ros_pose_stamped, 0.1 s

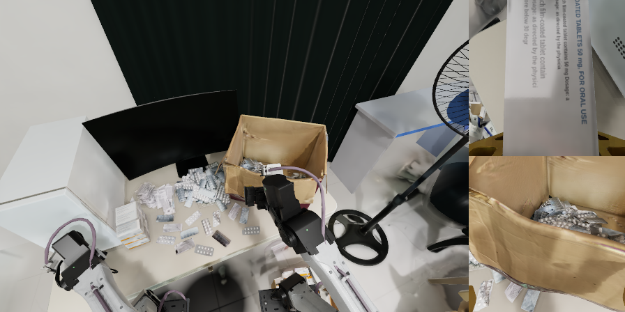R 270 -168 324, 85 4 -52, 3 -100 -3, 94. L 123 438 159, 15 59 -79, 97 -22 2, 38. Camera -94 -46 875, 68 -4 -73, -9 -100 -2
right_pose: {position: {x: 0.2702, y: -0.1676, z: 0.3239}, orientation: {x: -0.871, y: -0.009, z: -0.491, w: 0.019}}
right_gripper: {position: 0.0940}
left_pose: {position: {x: 0.1233, y: 0.4379, z: 0.1590}, orientation: {x: -0.738, y: -0.593, z: -0.259, w: 0.192}}
left_gripper: {position: 0.0382}

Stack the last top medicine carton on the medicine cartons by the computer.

right_pose: {position: {x: 0.2703, y: -0.1676, z: 0.3240}, orientation: {x: -0.871, y: -0.009, z: -0.491, w: 0.020}}
left_pose: {position: {x: 0.1244, y: 0.4425, z: 0.1223}, orientation: {x: -0.778, y: -0.556, z: -0.238, w: 0.171}}
left_gripper: {position: 0.0370}
